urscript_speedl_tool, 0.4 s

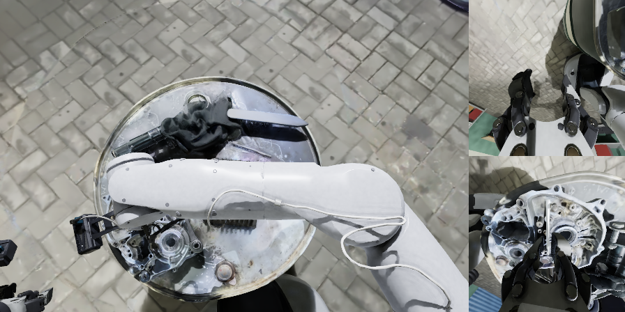R -215 689 65, -26 96 -9, -35 -1 94, 13. L -395 632 -90, -15 98 15, 98 12 17, 53. Camera 765, -1 96 29, 100 1 0

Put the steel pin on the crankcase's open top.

speedl(in_tool([0.028, 0.000, -0.097, 0.00, 0.00, 0.00]), a=5) # right
rq_move(230) # right
speedl(in_tool([0.000, 0.000, 0.000, 0.00, 0.00, 0.00]), a=5) # left
rq_move(144) # left
